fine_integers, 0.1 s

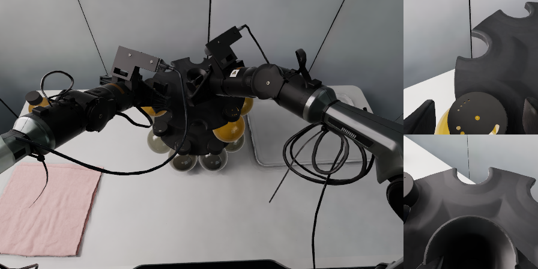R 439 5 251, 59 57 -56, 69 -72 -1, 37. L 435 116 246, 78 -35 -53, -41 -91 -1, 63. Camera 1 16 687, 55 -3 -84, -3 -100 2
43908,461,25061,-23244,-9285,-12223,3739,43523,11612,24592,25267,-5558,14078,6287

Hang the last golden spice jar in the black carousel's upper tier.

43898,482,25064,-23238,-9304,-12222,3522,40790,14137,26485,25541,-5320,14075,6366
